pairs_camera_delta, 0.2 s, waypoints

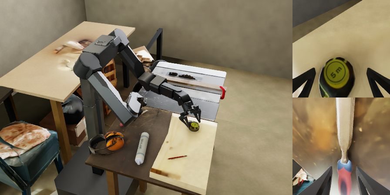R -97 140 1998, -24 78 58, 68 55 -47, 41. L 302 165 1858, 37 93 -8, -84 29 -45, 91. Camera 1262, 0 -83 -56

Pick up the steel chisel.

R: position x=+1 y=+2 z=+2 rotation rx=-0.2 ry=+0.3 rz=-0.6 grip=+1 | L: position x=-3 y=-29 z=+3 rotation rx=+1.1 ry=+0.5 rz=-0.7 grip=+1
